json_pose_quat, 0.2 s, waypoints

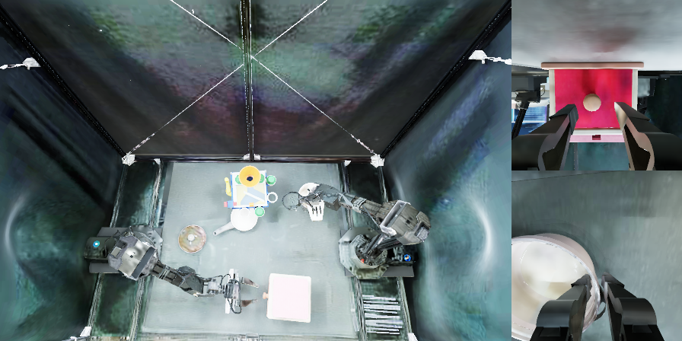R 174 -267 41, -1 -1 -100, -100 0 1, 10. L -159 -26 60, -6 -94 -33, 100 -7 0, 40. Camera -188 -37 1241, 41 1 -91, 1 -100 -1
{"right": {"position": [0.174, -0.267, 0.041], "rotation": [0.006, 0.708, -0.706, -0.001], "gripper": 0.010}, "left": {"position": [-0.159, -0.026, 0.060], "rotation": [0.398, 0.595, 0.556, -0.423], "gripper": 0.040}}

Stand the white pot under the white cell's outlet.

{"right": {"position": [0.175, -0.268, 0.041], "rotation": [0.005, 0.707, -0.707, 0.000], "gripper": 0.000}, "left": {"position": [-0.160, -0.026, 0.063], "rotation": [0.398, 0.593, 0.554, -0.427]}}
